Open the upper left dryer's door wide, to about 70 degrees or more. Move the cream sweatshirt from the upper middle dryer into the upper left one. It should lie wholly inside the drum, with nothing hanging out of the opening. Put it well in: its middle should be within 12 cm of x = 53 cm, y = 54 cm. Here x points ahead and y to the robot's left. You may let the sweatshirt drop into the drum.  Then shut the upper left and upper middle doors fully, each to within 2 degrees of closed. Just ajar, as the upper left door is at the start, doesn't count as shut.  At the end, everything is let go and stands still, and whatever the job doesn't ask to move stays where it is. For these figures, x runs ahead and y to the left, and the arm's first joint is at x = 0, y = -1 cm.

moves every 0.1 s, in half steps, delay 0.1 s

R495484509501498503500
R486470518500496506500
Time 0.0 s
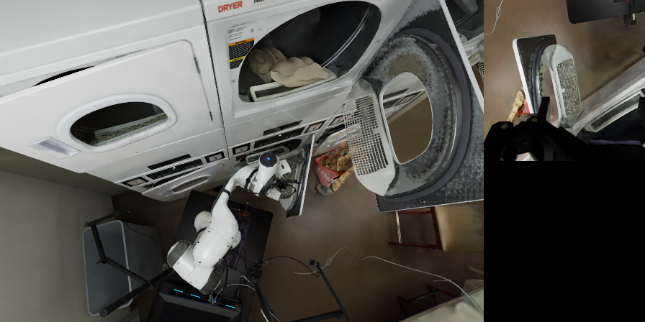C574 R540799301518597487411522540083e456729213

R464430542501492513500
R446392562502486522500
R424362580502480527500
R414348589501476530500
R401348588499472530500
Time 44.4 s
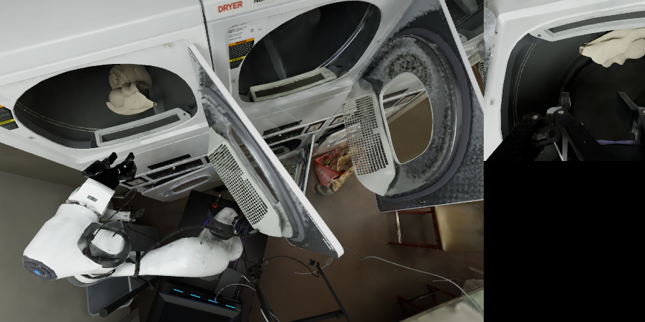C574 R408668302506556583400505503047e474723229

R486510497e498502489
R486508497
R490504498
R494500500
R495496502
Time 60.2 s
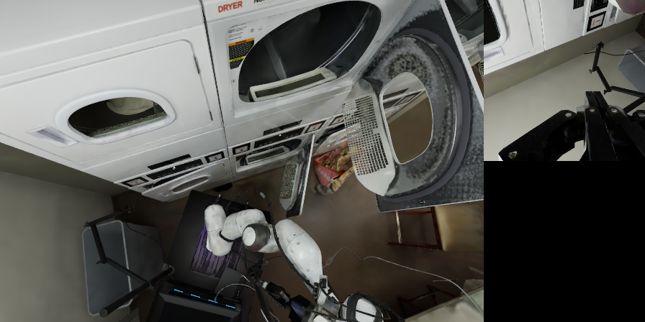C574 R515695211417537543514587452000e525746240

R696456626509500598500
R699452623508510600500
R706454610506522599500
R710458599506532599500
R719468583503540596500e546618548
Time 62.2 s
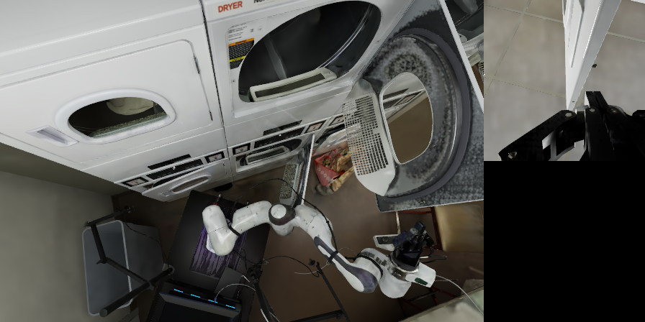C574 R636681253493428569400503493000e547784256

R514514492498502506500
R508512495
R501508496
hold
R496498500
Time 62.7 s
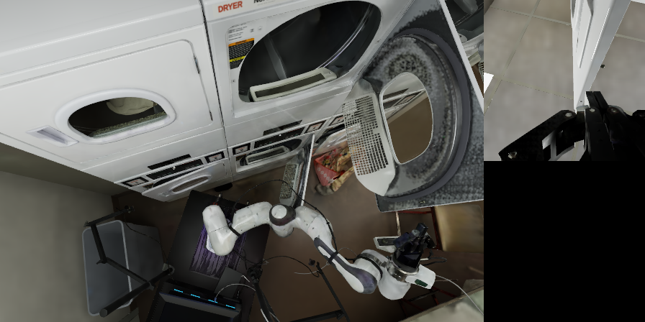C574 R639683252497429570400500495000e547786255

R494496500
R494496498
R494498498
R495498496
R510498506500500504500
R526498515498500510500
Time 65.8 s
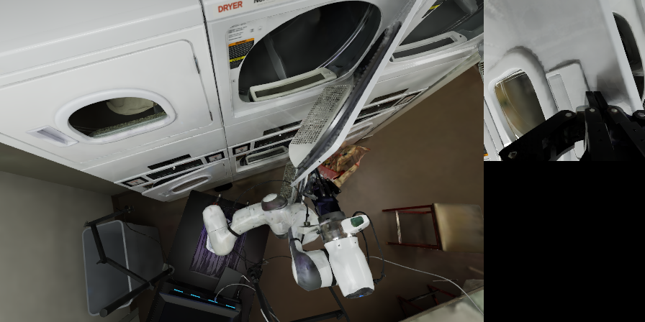C574 R553679297483528595406466493000e540768262

R360540600484484487500
R365534609487480490500
R367528616490478492500e479522576
R375518623493476495500e477522570
R385506629494476498500
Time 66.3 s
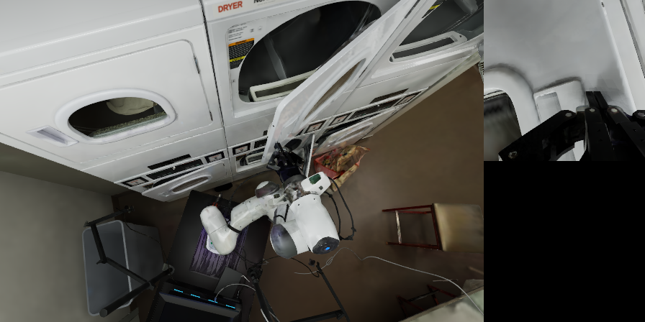C574 R525683319474540588405472485000e535769277

R399496632497478501500
R405488635500478504500
R418482629502482507500
R434478626501484509500e470500540
R452476612502490507500e477494525
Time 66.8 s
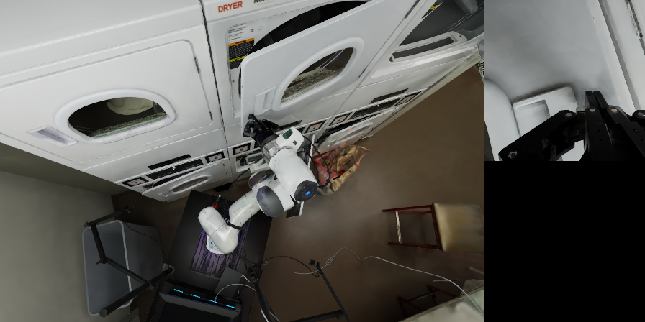C574 R504684346460543581409470471000e529772289

R468478599502494505500
R480480574504496501500
R486480559504496500500
R494480543505496498500
R500480532506498496500e498488493
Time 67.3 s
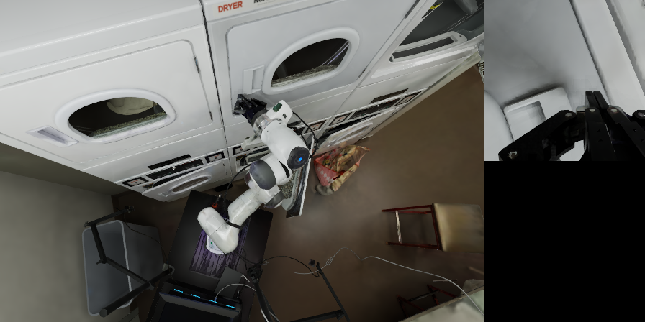C574 R495684363454542578413464467000e525772294

R508480518506500496500e502488490
R512482507507502494500
R512484502507502494500
R512484502505502493500
R510484502505500493500
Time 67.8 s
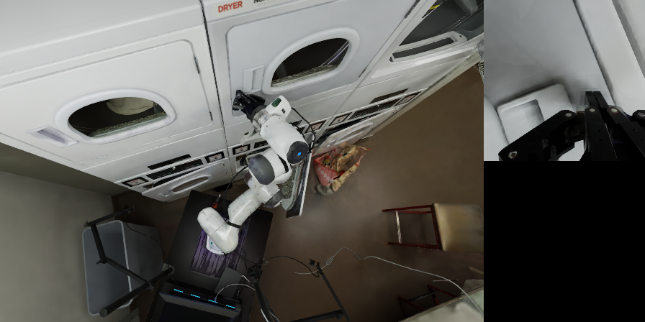C574 R494683366453540578413463467000e525772295

R510486502505500493500
R510486502504502495500
R508488501
R504490500
R503492499
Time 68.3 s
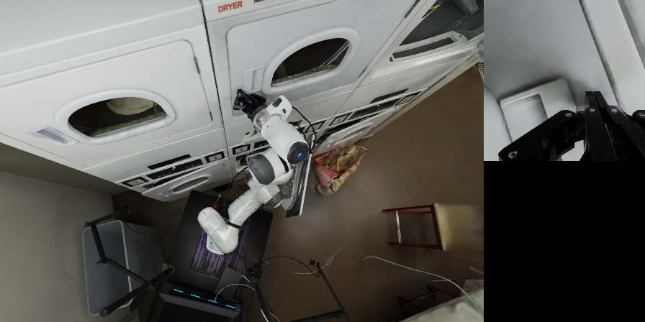C574 R495682367454540579413466466000e525772294

R503494499
R503496499
hold
hold
hold
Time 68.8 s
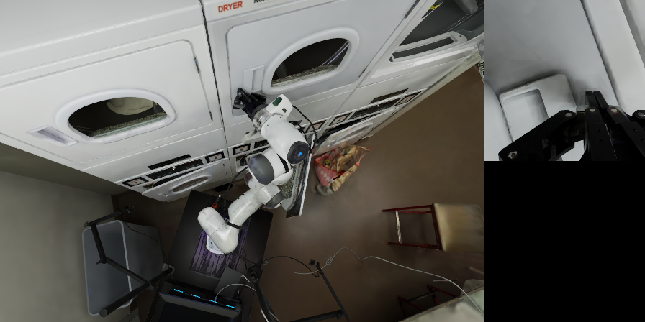C574 R495681367454540579412466466000e525771293

hold
hold
R510502485501500498514
R517502472501500498512
R538502435501500496540
R554504401501500496536
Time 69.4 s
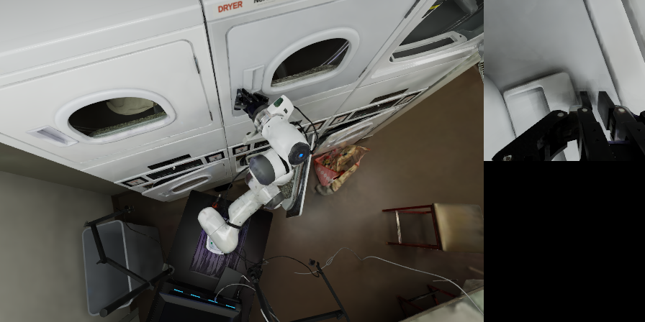C574 R497681366455539580412467466012e526770292

R557508383500498494540
R554512379500498494540e544506442
R535516404500498494540e536508452
R521518431500500494540
R507518460500498496536
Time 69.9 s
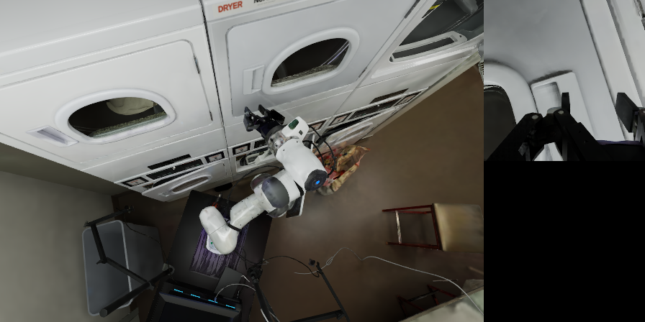C574 R508679348456539581411469467051e531770284

R493516478499496497527
R489516489498496499518
R488516491498496499510
R488516491
R488516491
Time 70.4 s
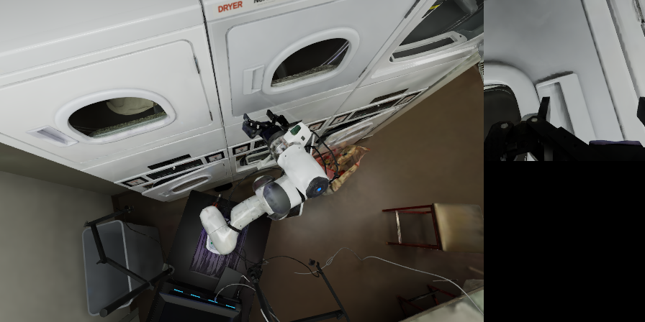C574 R509680345458539582410471468083e533770282

R490514492
R494510493
R498508495
R499506497
R501504498
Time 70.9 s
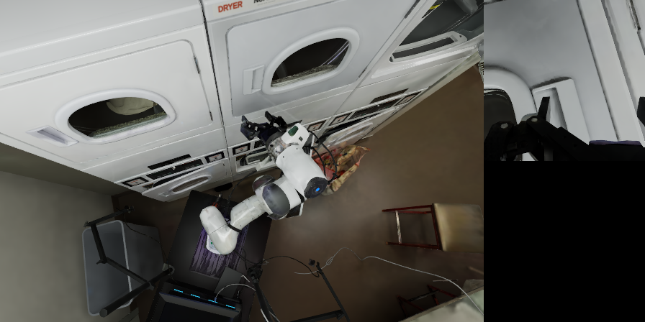C574 R508681344457541581410472466083e533770282

hold
hold
hold
hold
hold
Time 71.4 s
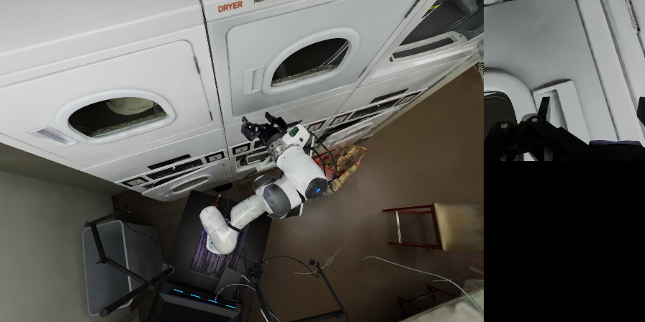C574 R508682344456540581411471466083e533771283

hold
hold
hold
hold
hold
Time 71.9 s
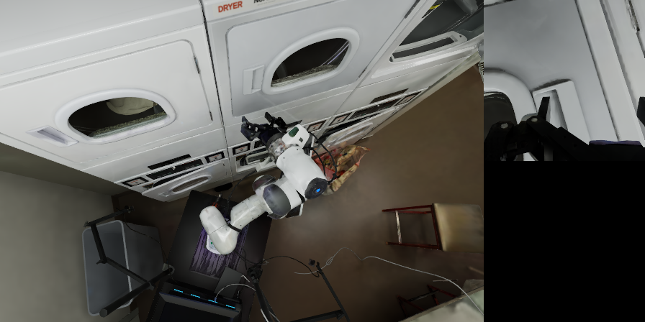C574 R508682344456540581411471466083e533771283

hold
hold
hold
hold
hold
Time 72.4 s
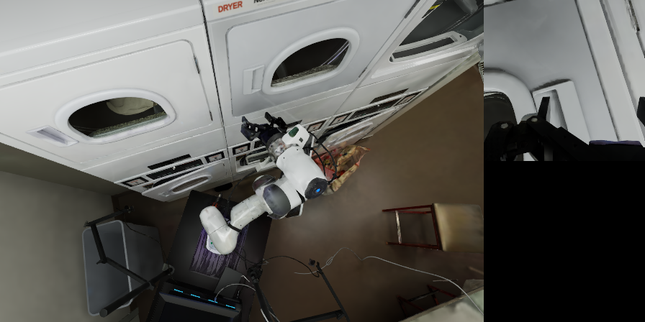C574 R508682344456540581411471466083e533771283

hold
hold
hold
hold
hold
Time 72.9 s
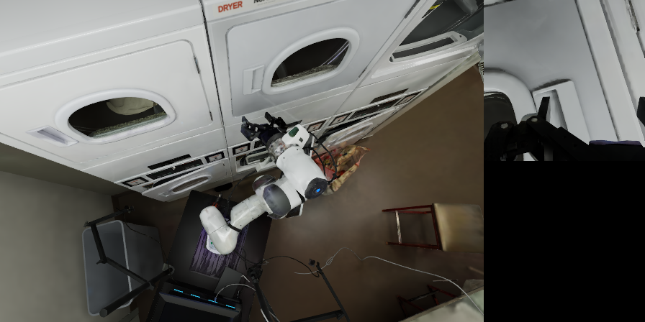C574 R508682344456540581411471466083e533771283

done
